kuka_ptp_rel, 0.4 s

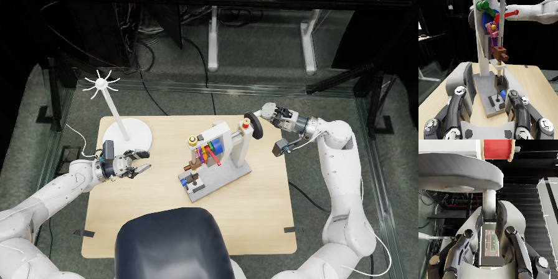R joints -34 -38 42 -58 -119 -3 -68, 573 -248 340, 37 93 0, 0 1 100, 17. L joints 33 -41 6 -70 52 -40 67, 442 134 250, 15 -96 23, -99 -16 0, 38. Camera 17 -44 1255, 44 -3 -90, -1 -100 2

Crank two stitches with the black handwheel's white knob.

R: PTP_REL {A1 0.78, A2 -5.33, A3 -1.78, A4 8.63, A5 -1.79, A6 4.60, A7 -2.33}
R: GRIP(12.8)
L: GRIP(38.5)
